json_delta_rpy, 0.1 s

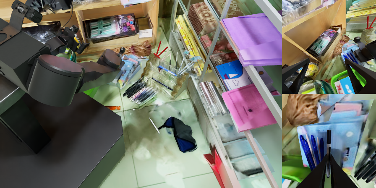R 512 65 79, 29 16 -94, 13 -98 -13, 9. L 435 230 291, 92 1 -39, -12 -94 -30, 99. Camera -190 -631 1181, 47 34 -81, 59 -81 0

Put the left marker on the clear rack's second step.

{"right": {"position": {"x": 0.4, "y": -3.4, "z": 4.0}, "rotation": {"roll": -2.1, "pitch": -1.1, "yaw": -1.2}, "grip": 0.04}}
